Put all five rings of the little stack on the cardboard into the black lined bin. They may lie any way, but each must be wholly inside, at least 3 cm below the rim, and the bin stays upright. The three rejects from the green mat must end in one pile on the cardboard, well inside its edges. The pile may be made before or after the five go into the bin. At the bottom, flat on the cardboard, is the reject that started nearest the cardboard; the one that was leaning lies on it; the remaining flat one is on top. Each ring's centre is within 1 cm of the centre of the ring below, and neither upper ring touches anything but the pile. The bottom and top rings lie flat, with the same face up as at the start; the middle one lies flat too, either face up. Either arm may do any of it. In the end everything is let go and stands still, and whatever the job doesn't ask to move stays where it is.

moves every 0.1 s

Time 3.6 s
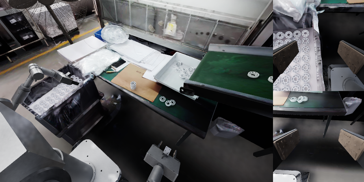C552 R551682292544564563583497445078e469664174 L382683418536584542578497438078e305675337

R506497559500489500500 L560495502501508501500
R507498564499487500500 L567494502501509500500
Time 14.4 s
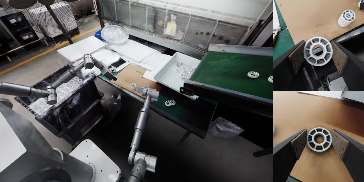C552 R530702413515573567598500479046e505657272 L457683431543586525551499414046e355664377

R500502501500500500521 L431504508500495500490
R500500500500500500521 L431503508499496500490
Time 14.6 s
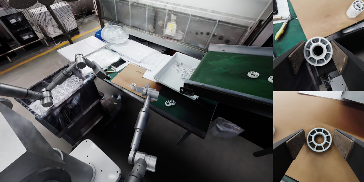C552 R531702413515573567598500479060e505657272 L443683432543586527554499416046e345668375

R500500500500500500512 L431504509499496501490
L431503509500495501490
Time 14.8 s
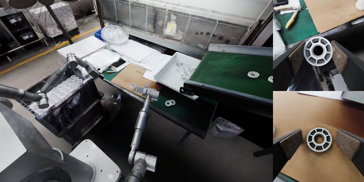C552 R531702413515573567598500479066e505657272 L432683434542586527556499417046e338670373

L430504508500495500490
L431503508500495500490
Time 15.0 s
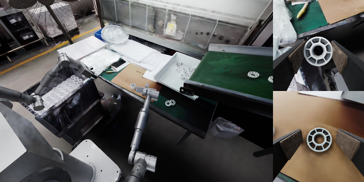C552 R531702413515573567598500479066e505657272 L414683436541586530559499419046e327673369

L431503508499495501490
L432502507499496501490
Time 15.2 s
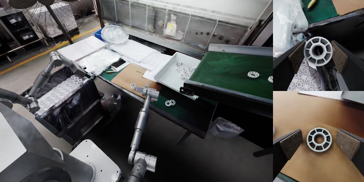C552 R531702413515573567598500479066e505657272 L403683438540587530561499421046e320674367

L432502508500496500490
L431502508500495500490
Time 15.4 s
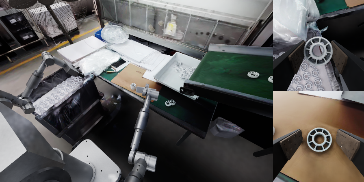C552 R531702413515573567598500479066e505657272 L388683439539587531563499423046e311674363

L432508508500495501490
L433514507500495501490
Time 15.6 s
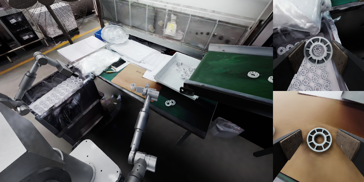C552 R530702413515573567598500479066e505657272 L374684441538586533566500425046e302673358

L442530506499497500490
L451545505
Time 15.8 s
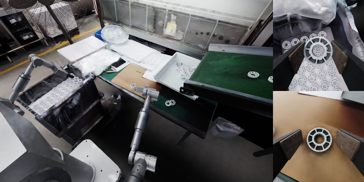C552 R530702413515573567598500479066e505657272 L359692444537586534567500426046e294672349

L468555502
L483561500
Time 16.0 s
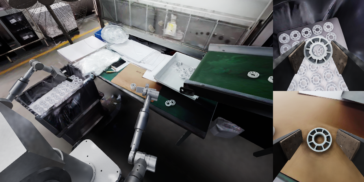C552 R530702413515573567598500479066e505657272 L352704444537587534568500427046e291672341

L490555499
L492545499
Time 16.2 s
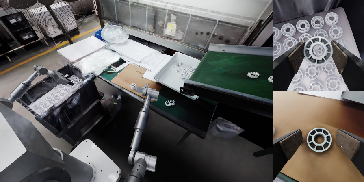C552 R530702413515573567598500479066e505657272 L351715444537587533568499426046e292672337

L495531499
L498520499
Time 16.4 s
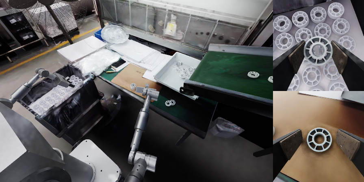C552 R530702413515573567598500479066e505657272 L350721444537587533568499427046e292672335

L499513499
L500507500
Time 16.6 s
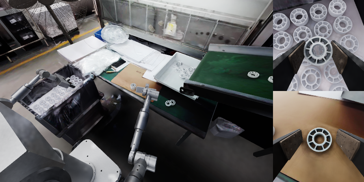C552 R530702413515573567598500479066e505657272 L350723444537587533568499427046e292672334

L500503500500499500519
L500501500500499500519
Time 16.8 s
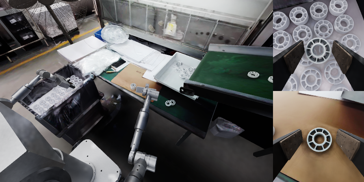C552 R530702413515573567598500479066e505657272 L350724444537587534568499427054e292672334

L500500500500500500509
Re495501500
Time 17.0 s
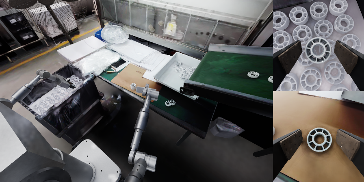C552 R531702413515573567598500479066e504657273 L350724444537587534568499427064e292672334

Re495501500
hold
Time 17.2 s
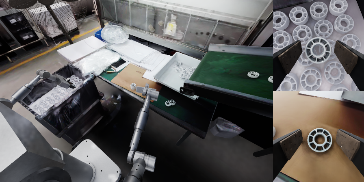C552 R530702413515573567598500479066e504657273 L350724444537587534568499427064e292672334

hold
hold
R500494499500504499500 L500491499
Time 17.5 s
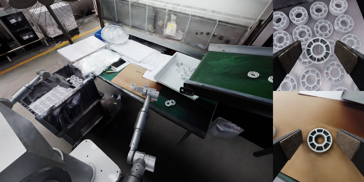C552 R531702413516573567597500477066e503657273 L350723444537587533568499427064e292672334

R501488498501508498500 L500481499
R506482490501513496500 L499465500
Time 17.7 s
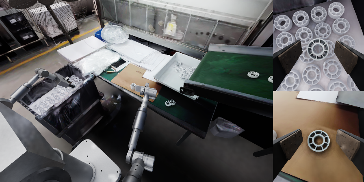C552 R531700413520572566596499473066e502657273 L350720444537587533568499427064e292672334

R512478483501518495500 L499452500
R522484475501521494500 L501442499
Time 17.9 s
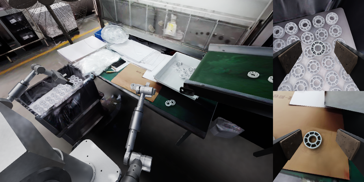C552 R535694408535570562589495456066e499659272 L349707443536587533569499427064e290671339

R528493469501523494500 L503436499
R531494468501524494500 L522444496501501500500
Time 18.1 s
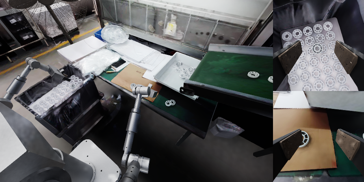C552 R541693401549568555579492440066e496661270 L351694443536587533569499427064e290671346

R529494468501525494500 L539453494501502500500
R530495467500525493500 L555472491501504500500
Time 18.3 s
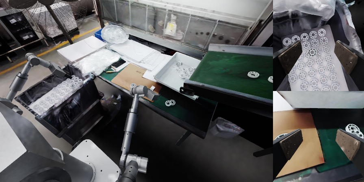C552 R548692393562565545566489425066e494661270 L361685441537587533568499426064e294672353

R529494467501524494500 L563490490501505500500
R529494468501523494500 L567496489500505499500
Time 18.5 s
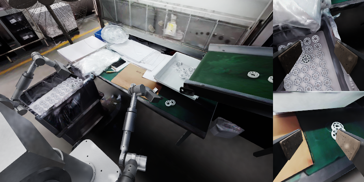C552 R553690388570562536554487417066e494660271 L371683439538587533565500424064e299673357

R528495469501523494500 L566498489500504500500
R525498476501518495500 L567500488500505500505
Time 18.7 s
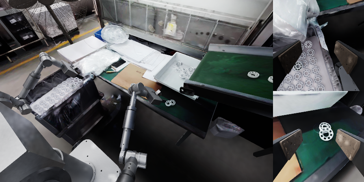C552 R560689380579558521535486408066e494658274 L389684436539587531563500422065e309674363

R522501481500512497500 L567499489500505499505
R517505489500506499500 L567499489500504500500
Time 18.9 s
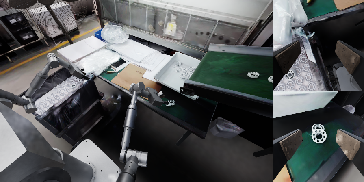C552 R564690377581557516529485405066e495658275 L399684434540587529561499420068e315674365

R512508497 L567499488501504500500
R506505500 L567498488501505499500
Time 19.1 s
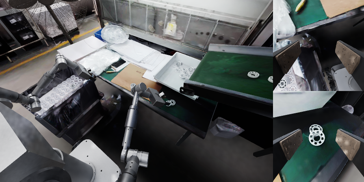C552 R566691376582556514527484405066e496657275 L413684432540587529558500419068e324673368

L567499489500505499500
L567499489500504500505
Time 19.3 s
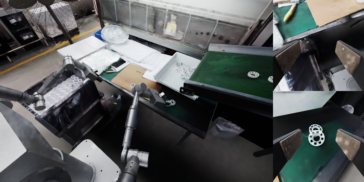C552 R567691375582556514527484405066e496657275 L431685429542587527555499417070e335671372

L566499488500504500505
L567498488500505500500
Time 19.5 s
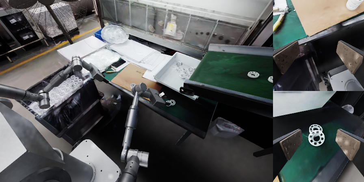C552 R567691375582556514527484405066e496657275 L445685427542587525552499415073e345669374

L567498489500504500500
L568496488501504499500
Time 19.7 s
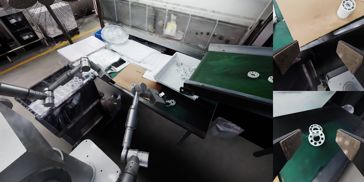C552 R567691376582556514527484405066e496657275 L459685424543587524550499413073e354665376

L567498488501505499500
L564501489500504500505
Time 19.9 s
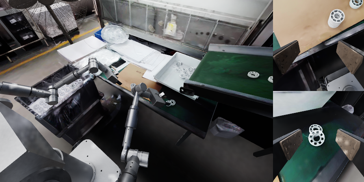C552 R567691376582556514527485405066e496657275 L473686422544587523547499412074e364660377

L562503491500504500505
L552507494500503499500
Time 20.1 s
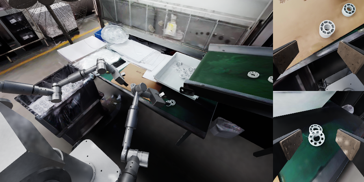C552 R567691376582556514527485405066e496657275 L486687420545587522545499411077e372655377

L541511497
Re495501499 L526511500
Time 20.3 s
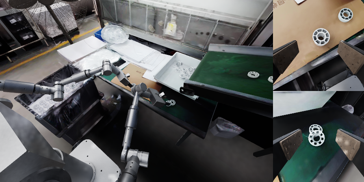C552 R567691376582556514527485405066e496657275 L493689420545587522544499410077e376652377

Re495501499 L513510501
L505506501
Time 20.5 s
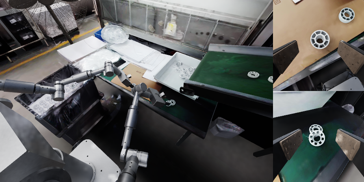C552 R567691376581556514527485405066e495657275 L495692420545587521544499410077e378651377

hold
hold
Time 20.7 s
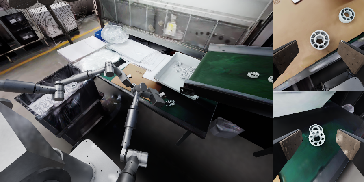C552 R567691376581556514527485405066e495657275 L496692420545587522544499410077e378650377

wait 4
R502505501 L503506500
R505509503 L507512501
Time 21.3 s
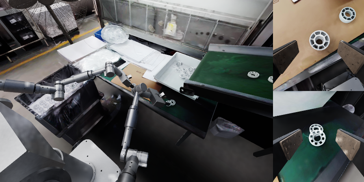C552 R567693376581556514527485405066e495657275 L497694420545587521544499410077e378650377

R508514505 L511518503
R512518505 L513522504
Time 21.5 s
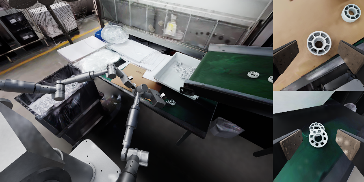C552 R570697377582556514527485405066e496656276 L499698421545587521544499410077e380649377

R510514504 L510519504
R508510502 L508513503
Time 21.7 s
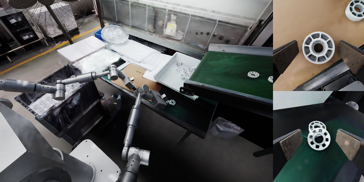C552 R572699378582556514527484405066e497655277 L501702422545587521544499410077e381648377

R505506501500500500465 L504507502501500500460
R502502501500500500465 L502502501500500500460
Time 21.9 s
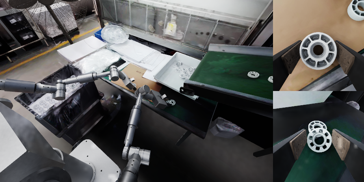C552 R572700378582556514527484405048e498655277 L502703422545587522544499410058e382647377

R501501501500500500484 L501501500500500500473
R500500500500500500487 L500500500500501500486
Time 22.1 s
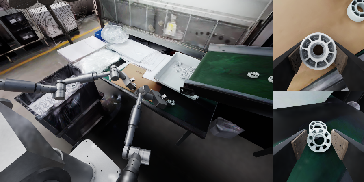C552 R573700378582556514527484405045e498655277 L502703422545587521544499410046e382647377

R500500500501500500487 L500500500500501500486
R500500500500500500487 L500500500501500500486
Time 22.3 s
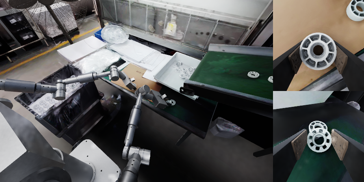C552 R573700378582556514527485405045e498655277 L502703422545587521544499410046e382647377

hold
hold
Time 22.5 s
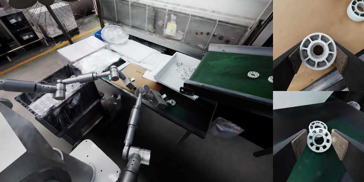C552 R573700378582556514527485405045e498655277 L502703422545587522544500410046e382647377

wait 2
R495494503500496502490 L500493500
R490488505499492504490 L500485500
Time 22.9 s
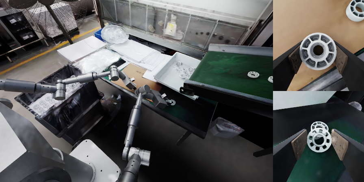C552 R571698379580558517532484406045e498656276 L502702422545587522544500410046e382647377

R478485513499486507490 L499474502
R467487519498481509490 L498465502
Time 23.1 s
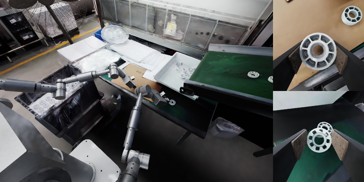C552 R566695382574563526544485412045e496658274 L502696422545587522544500410046e382646378

R459491524498478510490 L492466506
R453497526497476512490 L487470509
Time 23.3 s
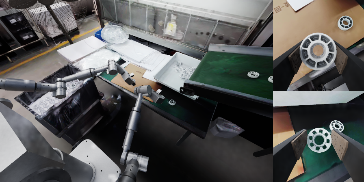C552 R556694388562569536560487421045e495659272 L500688423545586522544500410046e382646379

R452499526497476512490 L486481509
R454498526497477511490 L488489508
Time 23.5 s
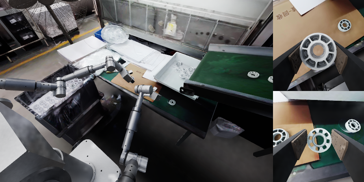C552 R546694393548575545575491434045e495659273 L497684425546586522544500410046e381646381

R460498523497480510490 L493495504
R468498519498484508490 L498499502
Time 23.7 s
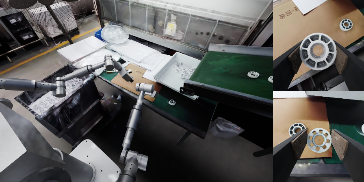C552 R538694399536579549584495446045e495658274 L496683426545586522544500410046e380646381

R477498513499489506490
R486498508499493504490
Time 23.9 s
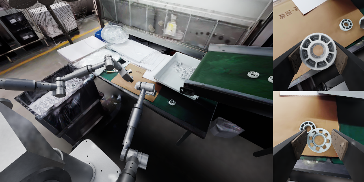C552 R533693401529581551588498452045e495656276 L496683426545586522544500410046e380646381

R493499504500497502490
hold
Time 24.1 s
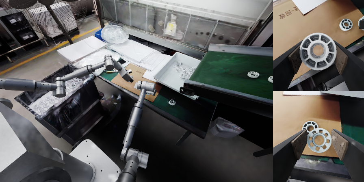C552 R532693401528581551589499454045e495656276 L496683426545586522544500410046e380646381

hold
hold
R500502508 L490500500
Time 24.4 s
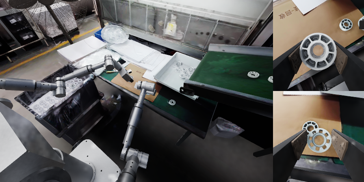C552 R532694402527581551589499454045e495656277 L496683425546586522544499410046e379647381

R499503515 L481500500500499500490
R497504521 L466501501499497500490
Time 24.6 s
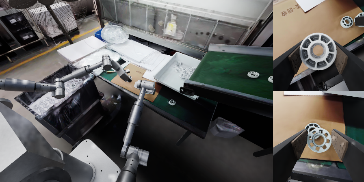C552 R532695406527581551589499454045e496653279 L490683425546586522545499411046e376650381

R497504525 L453502502499497501490
R498507518 L442501503500497500490
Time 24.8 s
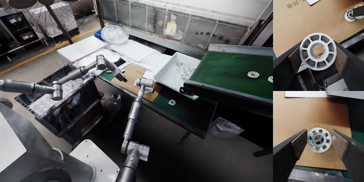C552 R531696411527581551589499454045e496650283 L480682426545586523547499412046e368656380

R500508511 L434503503500496500490
R501506506 L433502502500496500490
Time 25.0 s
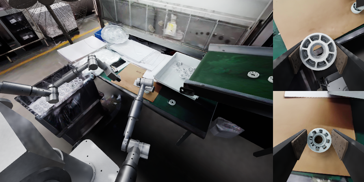C552 R531698412527581551589499454045e497648284 L466682427544586524549499413046e359662378

R501504502 L432504502500496501490
R501501501500500500522 L432504502500496501490
